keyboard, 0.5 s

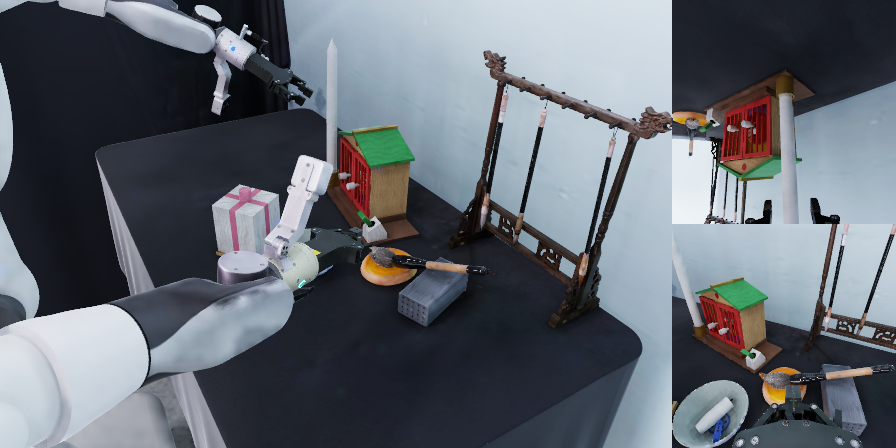R 30 471 703, 56 21 80, 82 -1 -57, 0. L -74 404 1152, 84 49 -24, 28 0 96, 44. Camera 621, 0 54 84, 100 0 0

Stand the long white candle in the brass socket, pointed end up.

L> a12 r7 w3
